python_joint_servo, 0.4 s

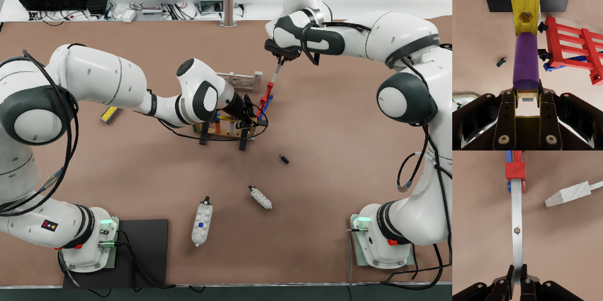R joints 23 41 5 -82 -4 122 -126, 646 -207 130, -2 -1 -100, 43 90 -2, 12. L joints -20 32 -39 -116 -41 165 -93, 359 -80 154, -11 -63 -77, 99 -17 -1, 25. Camera -85 30 1055, 34 0 -94, -1 -100 0
right.servo_j([0.394, 0.709, 0.081, -1.425, -0.063, 2.129, -2.207])
right.gripper.move(0.012)
left.servo_j([-0.347, 0.551, -0.681, -2.024, -0.713, 2.872, -1.616])
left.gripper.move(0.025)

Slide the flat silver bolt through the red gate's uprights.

right.servo_j([0.412, 0.672, 0.081, -1.488, -0.063, 2.157, -2.187])
right.gripper.move(0.000)
left.gripper.move(0.000)
